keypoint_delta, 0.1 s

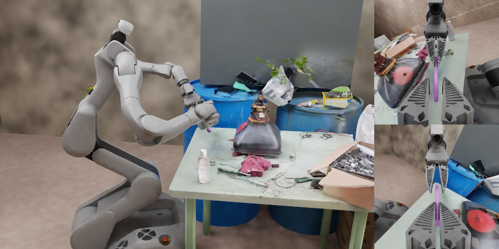R 100 698 1890, 1 52 85, 91 -36 21, 9. L 83 698 1961, 40 65 -65, -91 36 -21, 42. Base. Camera 827, 0 34 94, 100 0 0

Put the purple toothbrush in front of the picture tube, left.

R500500500508497502492503498 L502492506499503501506498503 B500500500
